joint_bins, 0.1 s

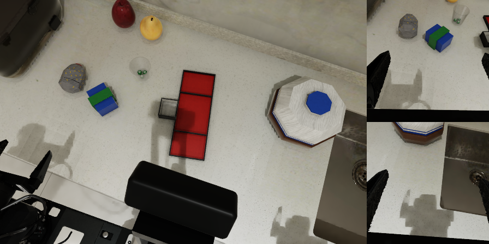R joints 1 2 0 0 1 -3, 140 -329 215, 93 3 -35, 4 -100 4, 101. L joints 0 4 -3 0 5 -5, 143 346 224, 94 7 -35, 9 -99 6, 101. Camera 156 0 781, 27 8 -96, 32 -95 1

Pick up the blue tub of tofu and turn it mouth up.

128 128 128 128 128 128 255 129 143 123 128 129 118 255
